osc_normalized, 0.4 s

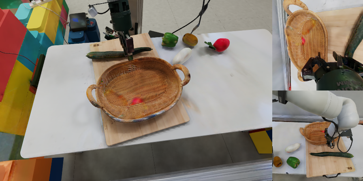R 545 -54 113, 32 28 -90, -67 -61 -43, 55. Camera 909 117 555, -42 -15 -89, -35 94 1

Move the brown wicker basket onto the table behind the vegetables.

[0.070, 0.065, -0.198, 0.000, -0.002, -0.001, -0.24]
